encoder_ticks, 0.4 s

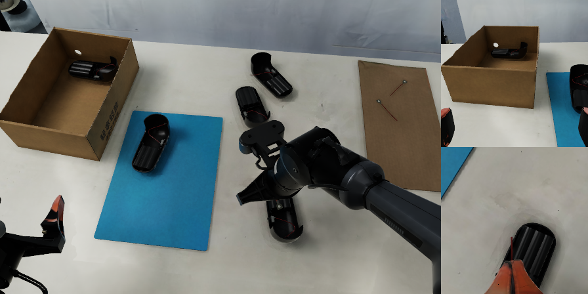R joints 29 98 -60 -1 44 4, 293 -99 98, 23 11 -97, 50 -87 2, 1. L joints 3 2 0 -1 17 3, 198 311 170, 97 5 -24, 4 -100 -4, 100. Camera -3 -25 722, 52 4 -85, 8 -100 0
2375,3160,1364,2032,2553,2096,1,2081,2071,2053,2036,2245,2087,100

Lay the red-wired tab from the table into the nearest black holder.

2406,3104,1447,1956,2524,2325,0,2081,2071,2053,2036,2245,2087,100
